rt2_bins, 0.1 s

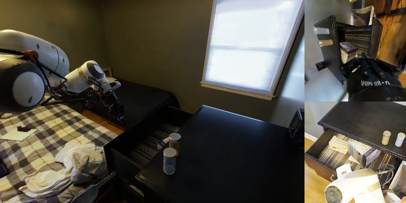R 524 120 30, 0 -62 -78, -1 78 -62, 1. Camera 108 -401 464, 71 55 -44, 61 -79 -1

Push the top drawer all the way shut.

0 128 138 121 121 129 129 255
